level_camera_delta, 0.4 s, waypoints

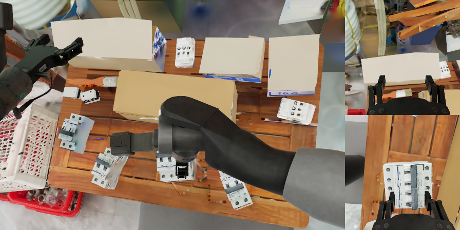R -200 789 116, -26 97 1, 0 -1 100, 52. L -403 608 335, 17 61 78, 98 1 -22, 72. Camera 866, -26 93 25, 96 27 0

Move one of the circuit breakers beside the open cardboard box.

R499500500500500500465
